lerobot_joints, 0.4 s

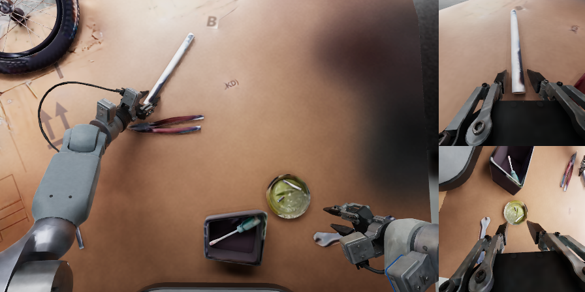R joints -45 0 -35 124 -12 -4 -35, 239 -268 225, 13 31 -94, 87 42 26, 42. L joints 37 -78 -27 -27 10 -6 32, 623 216 11, 68 -39 -62, -50 -87 0, 45. Camera 294 -9 842, 18 0 -98, 0 -100 0
{"right_j1.pos": -44.8, "right_j2.pos": 0.4, "right_j3.pos": -34.6, "right_j4.pos": 123.7, "right_j5.pos": -11.9, "right_j6.pos": -4.0, "right_j7.pos": -34.9, "right_grip.pos": 42, "left_j1.pos": 36.8, "left_j2.pos": -78.3, "left_j3.pos": -27.3, "left_j4.pos": -27.2, "left_j5.pos": 9.9, "left_j6.pos": -5.7, "left_j7.pos": 32.2, "left_grip.pos": 44}

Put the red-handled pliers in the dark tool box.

{"right_j1.pos": -44.8, "right_j2.pos": 0.4, "right_j3.pos": -34.6, "right_j4.pos": 123.7, "right_j5.pos": -11.9, "right_j6.pos": -4.0, "right_j7.pos": -34.9, "right_grip.pos": 43, "left_j1.pos": 41.3, "left_j2.pos": -77.3, "left_j3.pos": -27.8, "left_j4.pos": -37.7, "left_j5.pos": 9.1, "left_j6.pos": 0.1, "left_j7.pos": 33.6, "left_grip.pos": 46}
